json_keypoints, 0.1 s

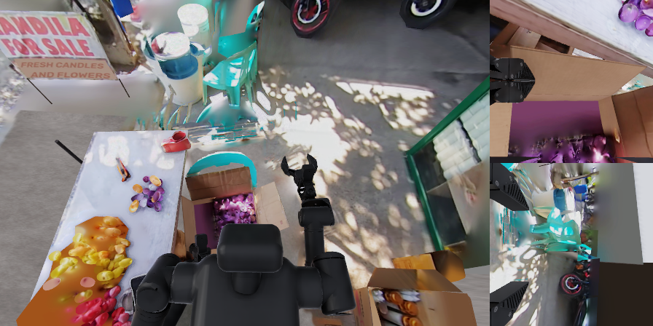R 591 -232 174, 96 14 -24, 15 -99 -1, 108. L 196 262 -77, 42 46 -78, 26 -89 -38, 0. Camera -39 3 1198, 49 1 -87, 2 -100 0
{"right": {"points": [476.0, -249.4, 202.6, 581.9, -169.1, 174.0, 600.5, -295.5, 173.0]}, "left": {"points": [145.3, 206.8, 17.1, 198.7, 252.7, -80.6, 193.5, 270.5, -73.1]}}

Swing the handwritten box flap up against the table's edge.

{"left": {"points": [147.5, 223.9, 17.1, 200.8, 269.6, -80.7, 195.6, 287.4, -73.2]}}
